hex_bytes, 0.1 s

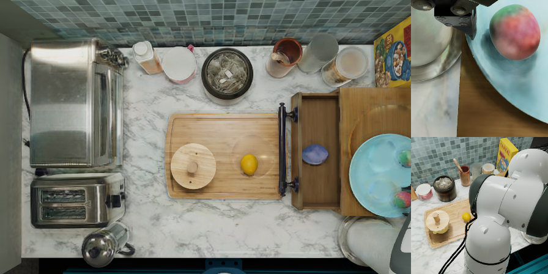R 554 900 -155, -1 100 -1, -4 1 100, 71. Camera 1051, -4 100 4, 100 4 0

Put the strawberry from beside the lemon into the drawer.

8008008008008008002B8
